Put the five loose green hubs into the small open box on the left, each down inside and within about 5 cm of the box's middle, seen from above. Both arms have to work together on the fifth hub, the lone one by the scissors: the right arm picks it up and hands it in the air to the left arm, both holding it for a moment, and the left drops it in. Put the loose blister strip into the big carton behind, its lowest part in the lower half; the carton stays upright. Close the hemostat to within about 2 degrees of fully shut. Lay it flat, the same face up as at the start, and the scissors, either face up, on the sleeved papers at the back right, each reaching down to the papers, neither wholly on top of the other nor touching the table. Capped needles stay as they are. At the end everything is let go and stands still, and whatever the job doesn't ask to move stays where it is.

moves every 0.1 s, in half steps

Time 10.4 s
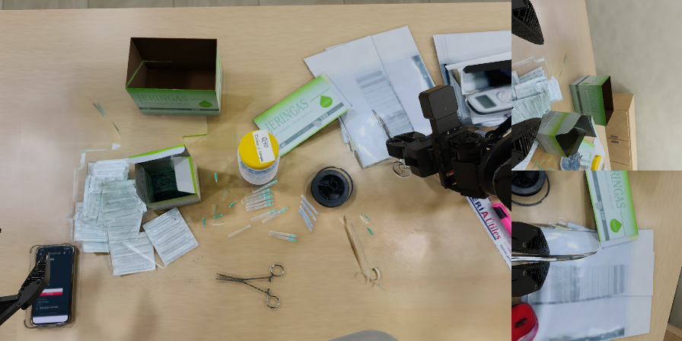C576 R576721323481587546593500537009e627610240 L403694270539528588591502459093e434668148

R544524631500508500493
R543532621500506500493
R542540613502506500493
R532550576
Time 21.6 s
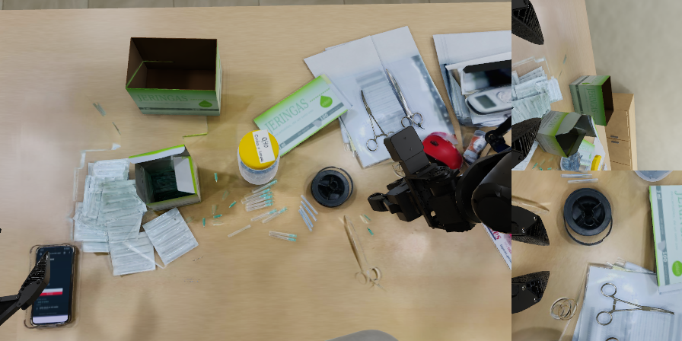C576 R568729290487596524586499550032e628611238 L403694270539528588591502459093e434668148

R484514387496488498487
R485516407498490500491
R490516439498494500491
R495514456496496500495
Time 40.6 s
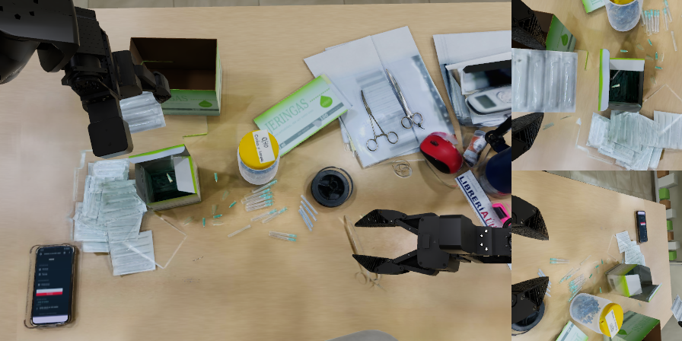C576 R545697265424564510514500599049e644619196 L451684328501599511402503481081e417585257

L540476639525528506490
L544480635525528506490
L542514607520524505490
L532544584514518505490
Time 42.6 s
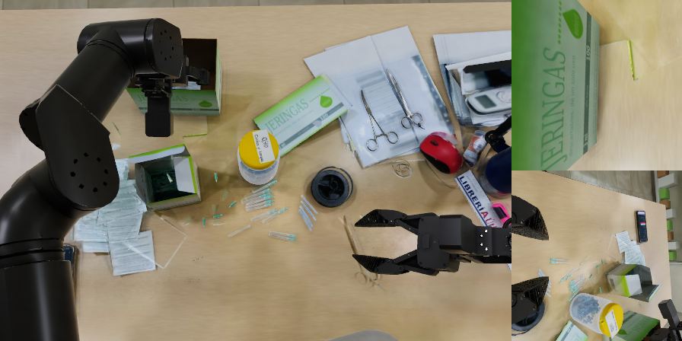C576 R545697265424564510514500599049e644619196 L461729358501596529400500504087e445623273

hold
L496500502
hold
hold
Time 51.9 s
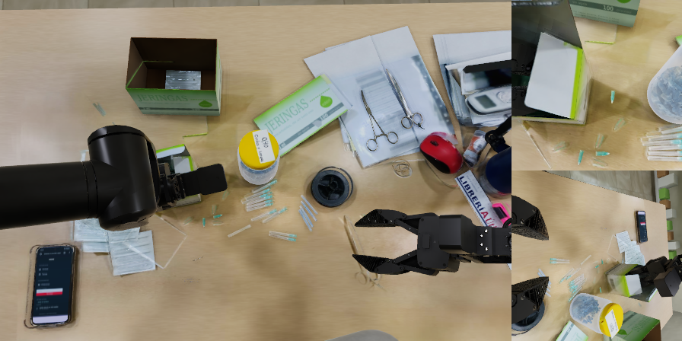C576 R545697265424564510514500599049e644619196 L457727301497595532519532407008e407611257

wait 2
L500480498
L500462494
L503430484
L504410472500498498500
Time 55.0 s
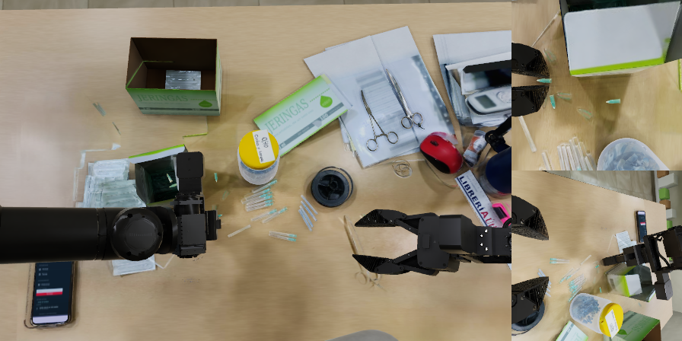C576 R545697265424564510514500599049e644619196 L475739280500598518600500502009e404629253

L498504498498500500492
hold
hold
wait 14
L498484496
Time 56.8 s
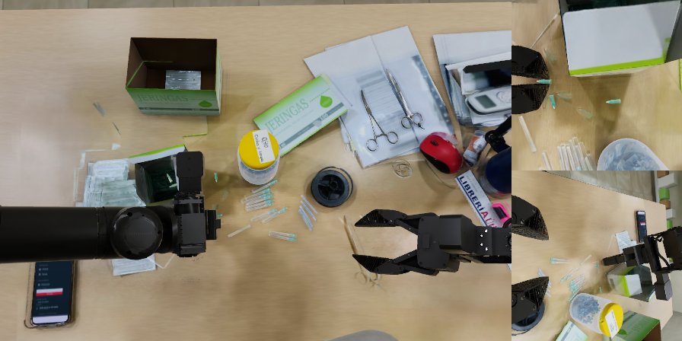C576 R545697265424564510514500599049e644619196 L475738279500599517600500502005e404628253

L496464496500502502496
L480438501503524508496
L466424506505546512496
L451424516507558516496
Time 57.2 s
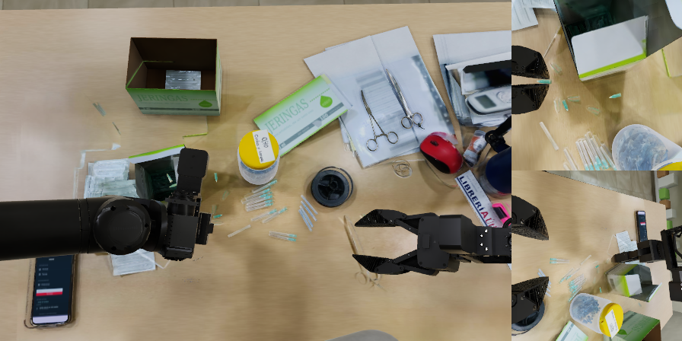C576 R545697265424564510514500599049e644619196 L471727279498598518598506479005e400620251

L445432514507562518496
L447438516507564518496
L449442514507564518496
L451446518507564518496
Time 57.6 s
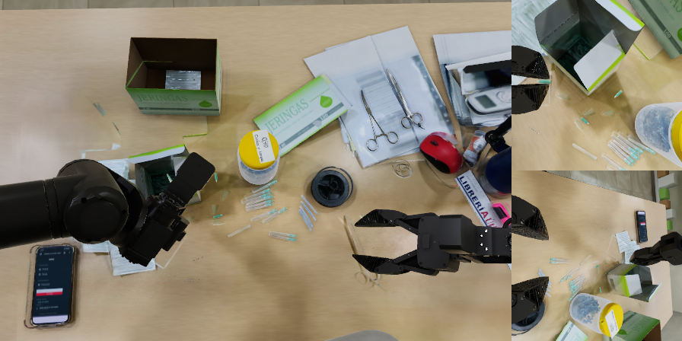C576 R545697265424564510514500599049e644619196 L460715281496597524575519437005e398610248

L453450517505564518496
L460456527507564520496
L469460536507564518496
L497486548505552514496
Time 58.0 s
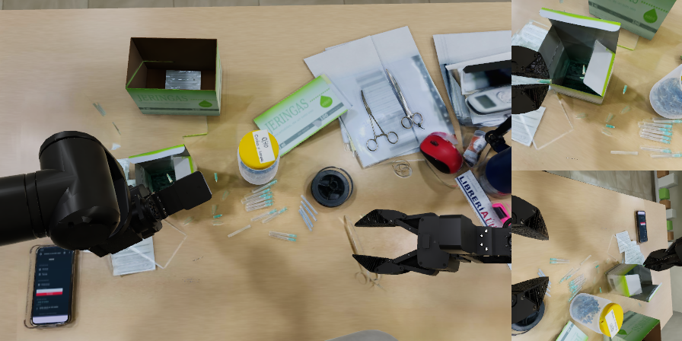C576 R545697265424564510514500599049e644619196 L453708287496595530536529412005e398604248

L518508561505538510496
L524542556503526508496
L517564547500516506496
L506578530496506502496
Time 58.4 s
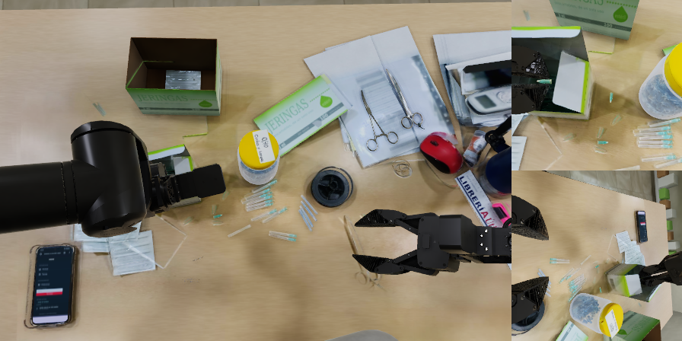C576 R545697265424564510514500599049e644619196 L458716299498594533519533408005e404605255

L495580518
L493562511
L494546504
L496522504500500502514
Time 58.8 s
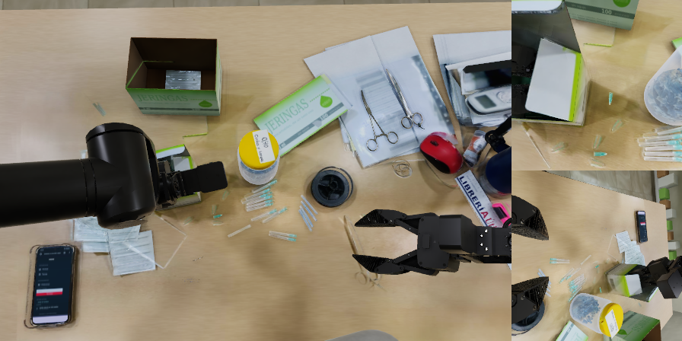C576 R545697265424564510514500599049e644619196 L457726302497595532519532407006e407610258

L496510498500500502505
L498502496
L498502496
L498502496
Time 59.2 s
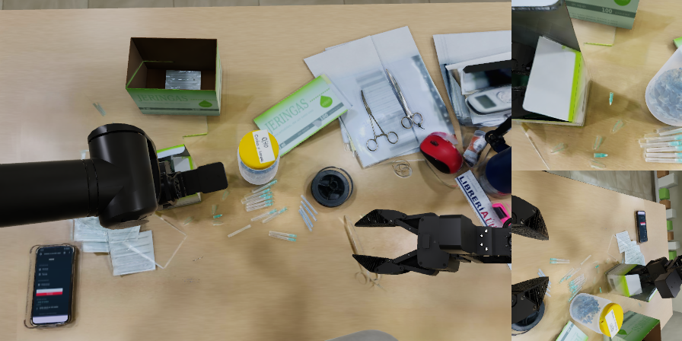C576 R545697265424564510514500599049e644619196 L457727302497594533519533407009e408611258

L498502496
L498502498
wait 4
L500482496
L499466492
L503434484
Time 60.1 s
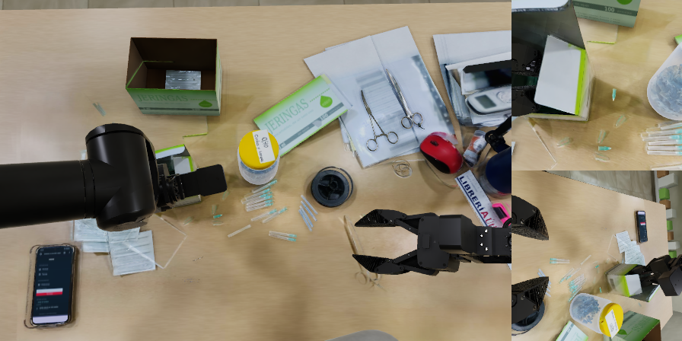C576 R545697265424564510514500599049e644619196 L456723299496595531519531407009e407608257

L504414478500500498500
L503424460488496503500
L496444444478492508500
L501462436471492510500
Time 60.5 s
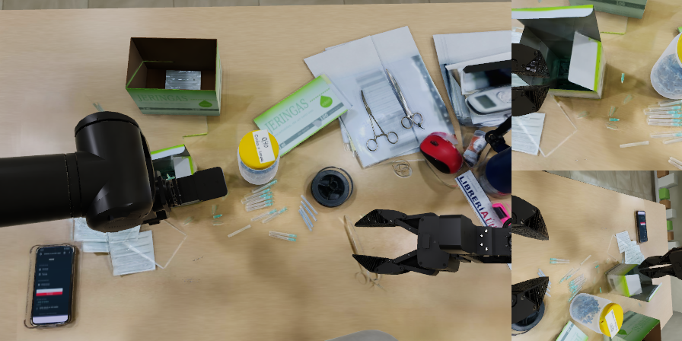C576 R545697265424564510514500599049e644619196 L456712289492597521521522405009e406601255

L505472431465490513500
L535474457471492510500
L563472483480494507500e600452545
L593472513490498505500e619450543
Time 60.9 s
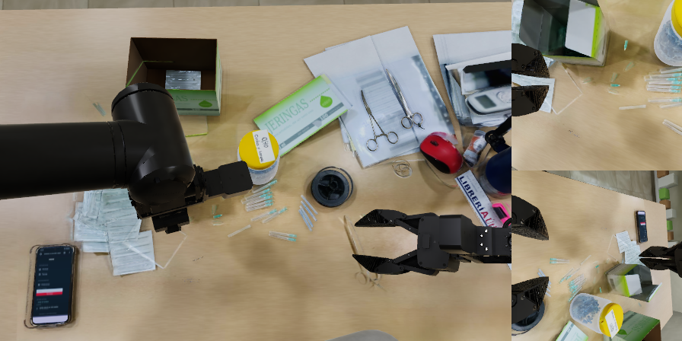C576 R545697265424564510514500599049e644619196 L464706277485599497527501404009e422594263

L604476531
L595506531500500502505
L580532526500500500505
L549576510498500500505
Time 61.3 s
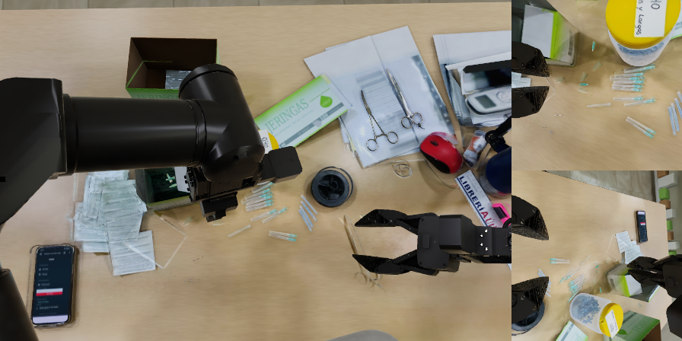C576 R545697265424564510514500599049e644619196 L481709283484599496527501404012e442594270

L529602506
L504608496
L495598492
L494568494
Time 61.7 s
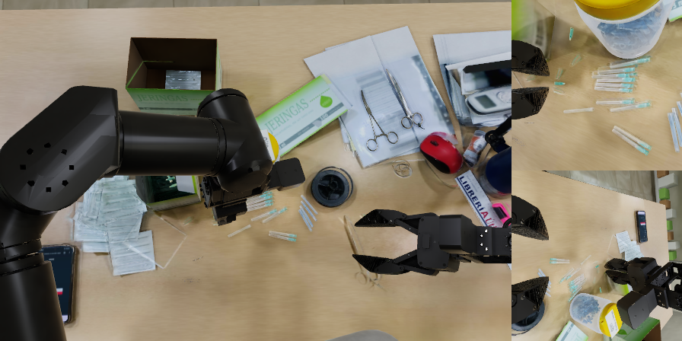C576 R545697265424564510514500599049e644619196 L483729283483599496527500404014e447606273

L494544494
L500518500
L500506500e494516500
Le494512500
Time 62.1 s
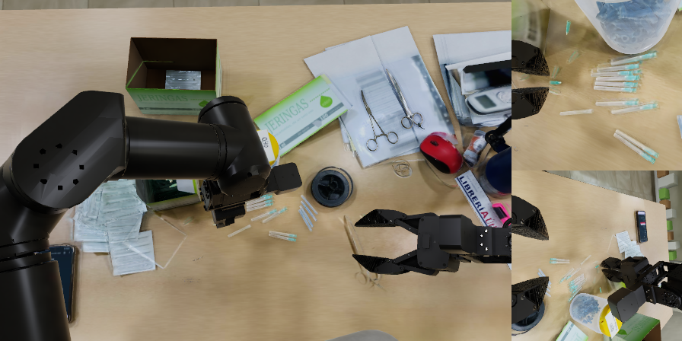C576 R545697265424564510514500599049e644619196 L482733283483598495526500404014e447610274

L504500500
L504498502
hold
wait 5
L496516498
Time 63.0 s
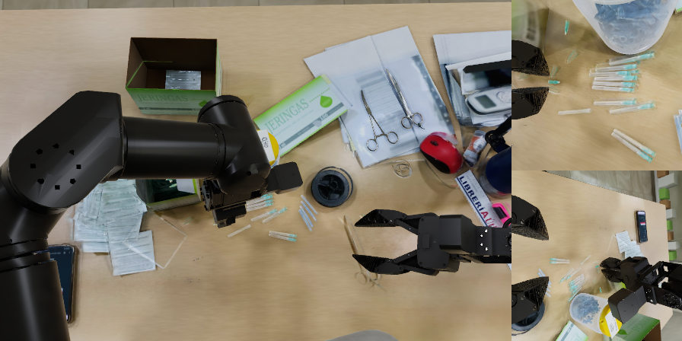C576 R545697265424564510514500599049e644619196 L483733283483599496527500404014e446611274

L494532498500498500500
L492538497
L492534497
L496518496498500502486e496524500
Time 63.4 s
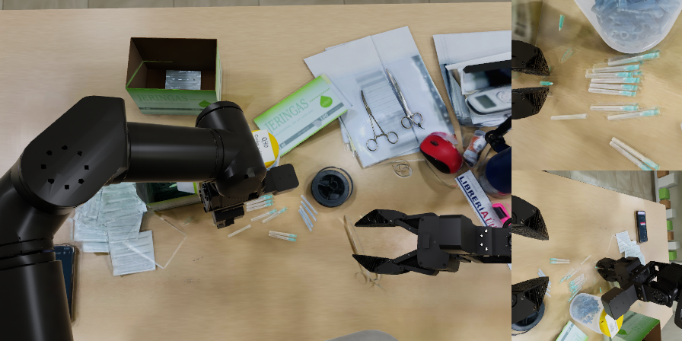C576 R545697265424564510514500599049e644619196 L481738283483598496528500404011e446615274

L500508494498500502486e496516500
L506502498500500498492
hold
hold
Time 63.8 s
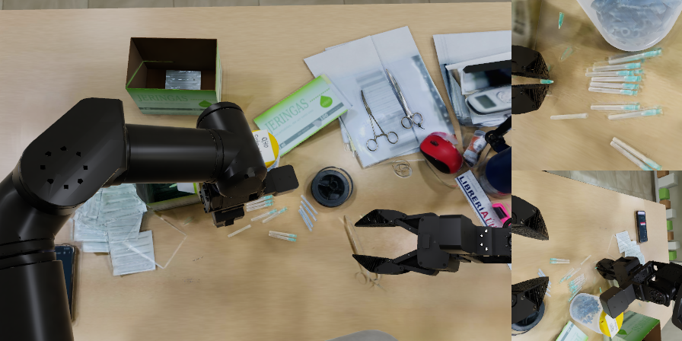C576 R545697265424564510514500599049e644619196 L482739283483598495528500404005e446616274

hold
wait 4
L502484500
L504466500
L502430506
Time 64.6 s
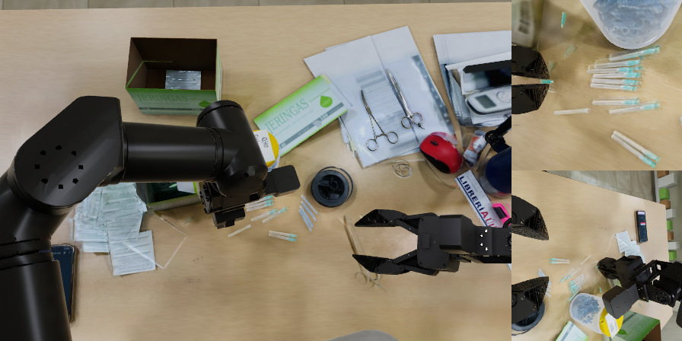C576 R545697265424564510514500599049e644619196 L482735282483598494528499404005e444613273

L503404510
L487386513510502497496
L469382514516504497496
L433402511522506494496
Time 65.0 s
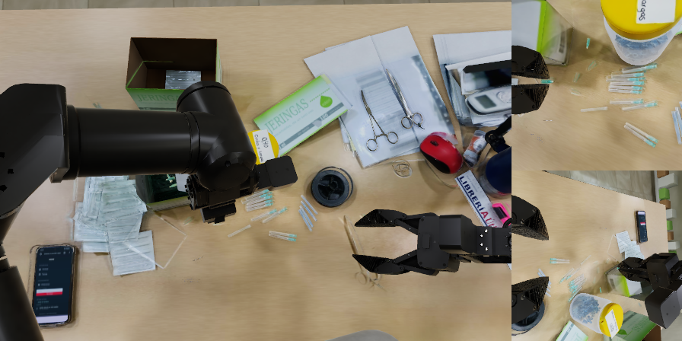C576 R545697265424564510514500599049e644619196 L479717283484599499527503404005e438601271

L415424510527508490496
L394452506529508490496
L388468506531508490496
L411488511525506490496e381510412
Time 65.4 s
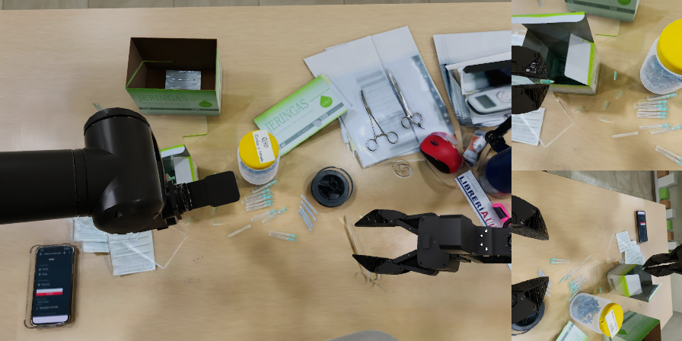C576 R545697265424564510514500599049e644619196 L460705287492597522521523405005e409597257

L439502518519506491496e419516430
L483522535512504495496
L513538541
L519556545
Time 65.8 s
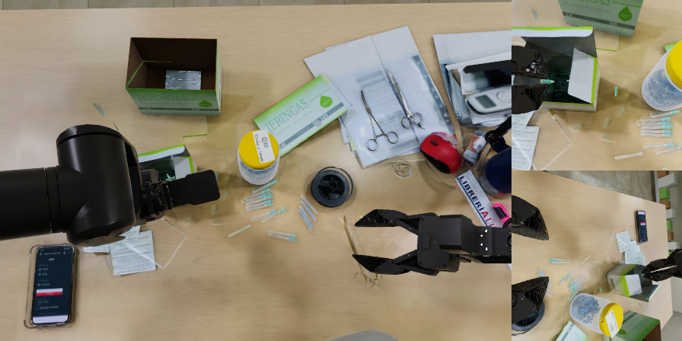C576 R545697265424564510514500599049e644619196 L456710295498595532520532407005e403600252

L511568539502500502496
L500574526
L493574519
L493556513
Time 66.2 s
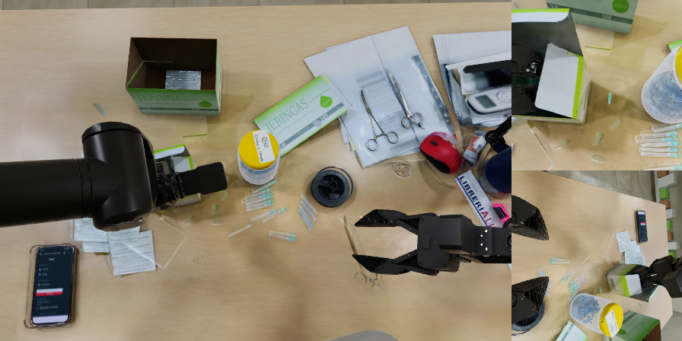C576 R545697265424564510514500599049e644619196 L458723301498594533520533408005e408606257

L492540507
L496518502498500502514
L496506500498500502505
hold
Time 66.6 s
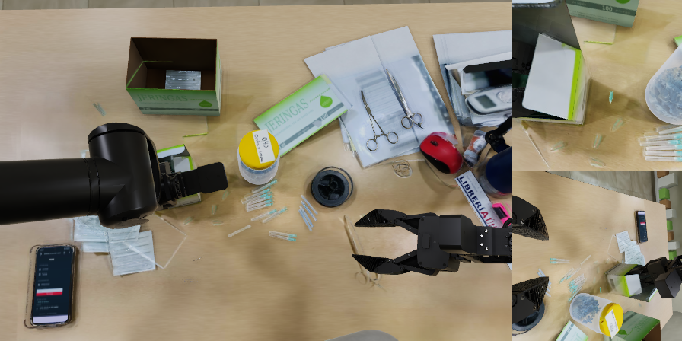C576 R545697265424564510514500599049e644619196 L457727301497595532520532407010e409609259

hold
hold
hold
hold
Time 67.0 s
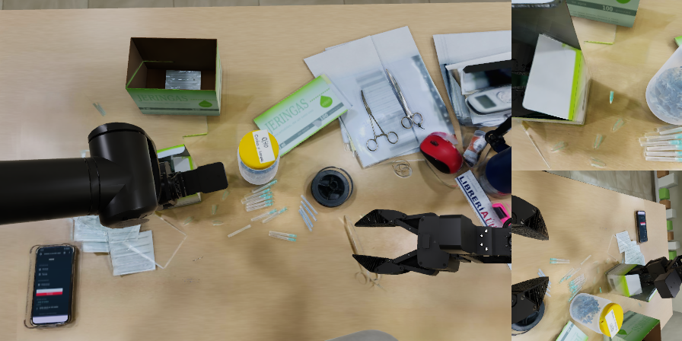C576 R545697265424564510514500599049e644619196 L457727301497595532519532407009e409608259

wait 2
L500482496
L499464492
L503436484
L504416476
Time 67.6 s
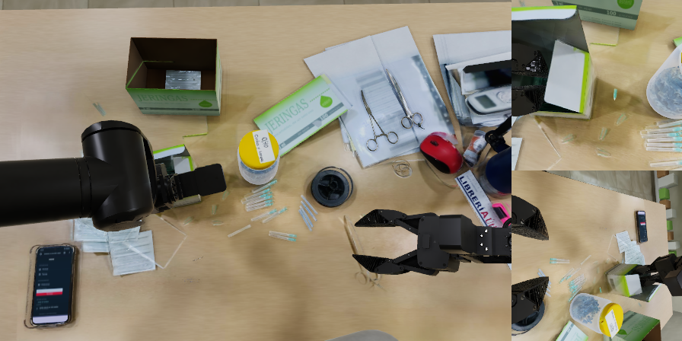C576 R545697265424564510514500599049e644619196 L456719298496595531519531407009e407605256

L499426460504490494500
L490446445505480492500
L498466444505464488500
L515470457505454486500
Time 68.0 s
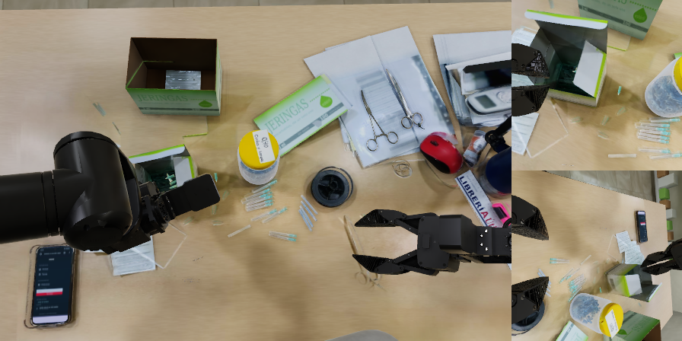C576 R545697265424564510514500599049e644619196 L456709287495594532539532413009e400602250

L535468479507444483500
L550466492507438481500
L556466502507436481500
L560466504507438481500
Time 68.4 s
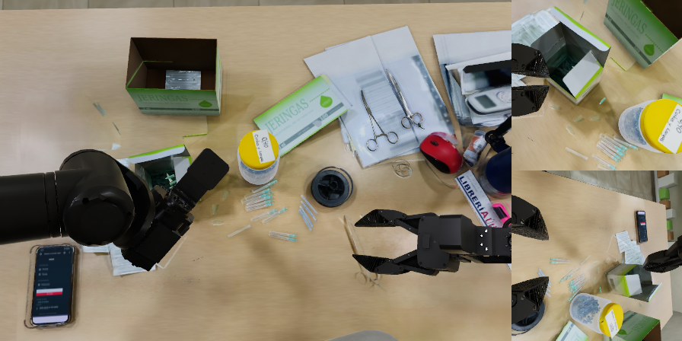C576 R545697265424564510514500599049e644619196 L464703286492594534573529438009e401602250

L563470505507440481500
L565474507507438481500
L565492513505438482505e545502539
L565506517505440482505e557504546
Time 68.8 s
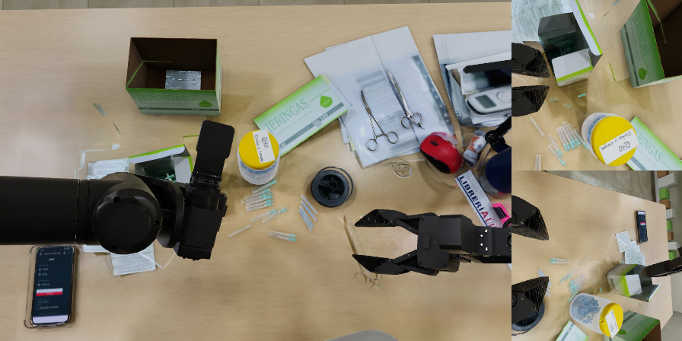C576 R545697265424564510514500599049e644619196 L477698288489593534596519479009e406603256

L546544529505450486505
L535576534503458488500
L511608537500472494500
L497626538498486498500e544554529
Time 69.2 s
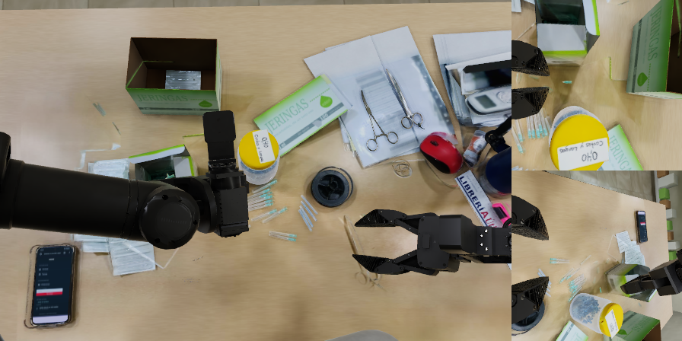C576 R545697265424564510514500599049e644619196 L484714297488593534599509510014e417612264

L484618531498492500500e536544519
L480600528
L485568517
L489544509
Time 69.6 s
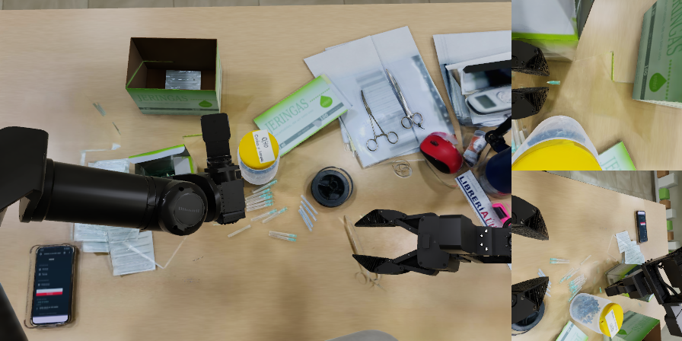C576 R545697265424564510514500599049e644619196 L482730302487593533599510513014e422619267

L498520504
L498508500
hold
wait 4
L498518502
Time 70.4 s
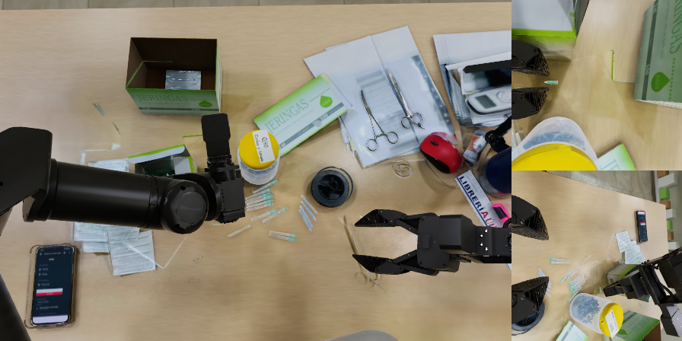C576 R545697265424564510514500599049e644619196 L481733303487593533599510513014e423620267

L496534506
L492538507
L494530506
L496516504500500502486
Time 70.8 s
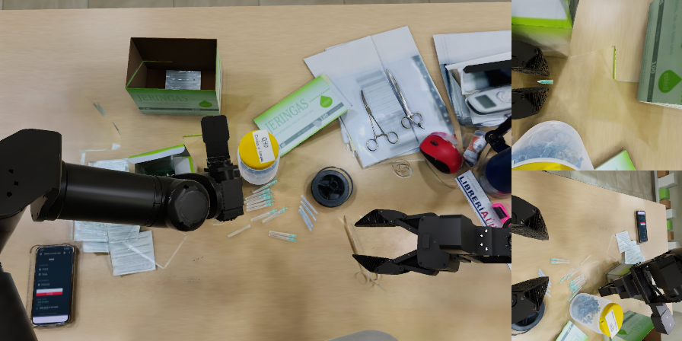C576 R545697265424564510514500599049e644619196 L481738305487593533599509513014e424623268

L498506500500500500486
L500502500500500500492
hold
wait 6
L501482492
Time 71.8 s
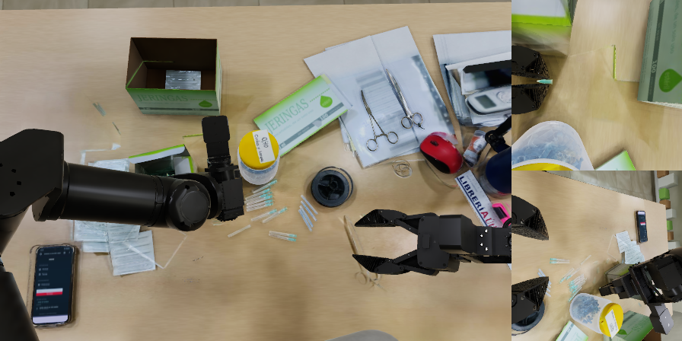C576 R545697265424564510514500599049e644619196 L481739304486593533599510513005e424623268

L505462486
L512420477
L518390473
L515368465502510500496
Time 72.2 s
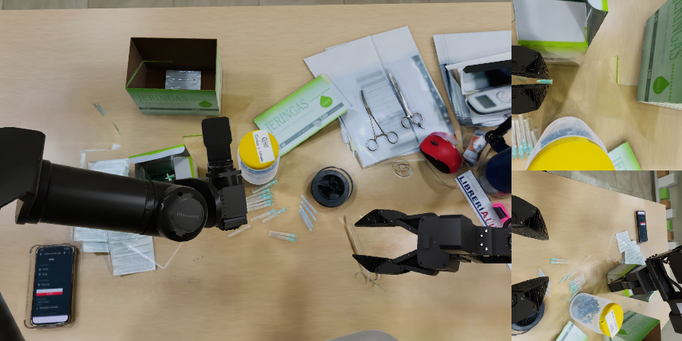C576 R545697265424564510514500599049e644619196 L482724298485594532599512512005e420616266

L507358457500518502496
L477378464498536506496
L454402471499552510496
L426450481497560516496
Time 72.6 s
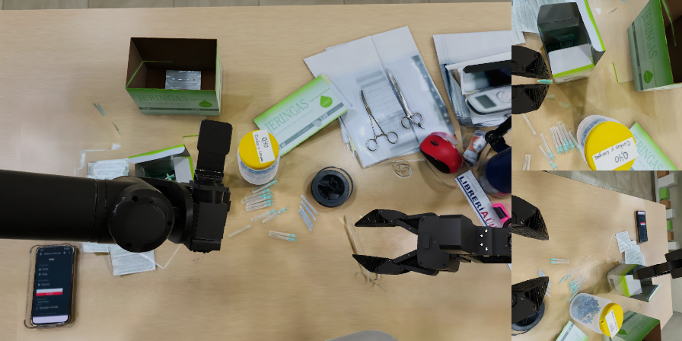C576 R545697265424564510514500599049e644619196 L476703289489594533597518481005e409601258

L417482490497566516496e448450444
L410506497495564518496e458464451
L410512503495564520496
L424518507495564520496
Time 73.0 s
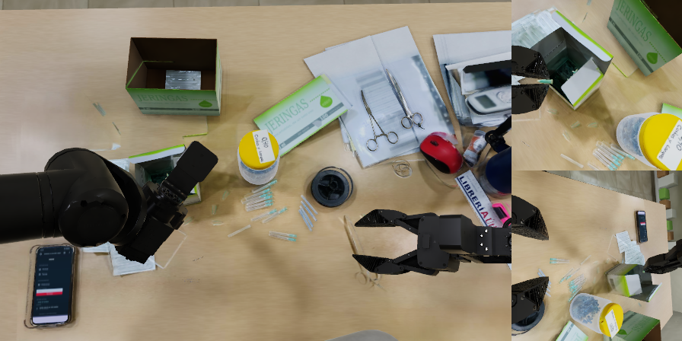C576 R545697265424564510514500599049e644619196 L460705288493594534572528437005e402595250

L435520511495564520496
L470520522495564518496
L496520532493562519496
L519536543495552514496
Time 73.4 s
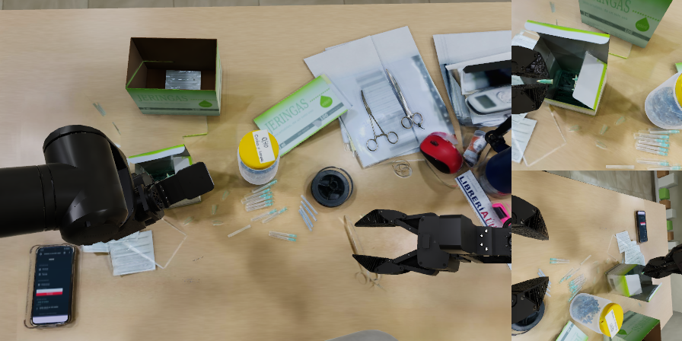C576 R545697265424564510514500599049e644619196 L454711293496594533533532411005e404594251

L527554546497542512496
L518568533498522506496
L506574524498506502496
L495562514
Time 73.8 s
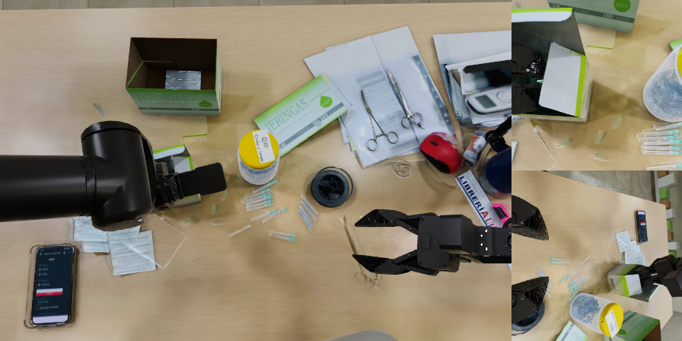C576 R545697265424564510514500599049e644619196 L457723300497595532519532407005e412599259

L497544510
L500520506500500500514
L500506500500500500505
hold
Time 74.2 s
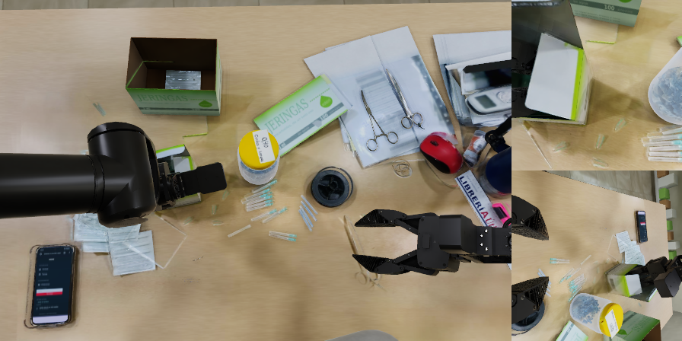C576 R545697265424564510514500599049e644619196 L456727301497595532519532407011e413602261

hold
hold
hold
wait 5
L500484498
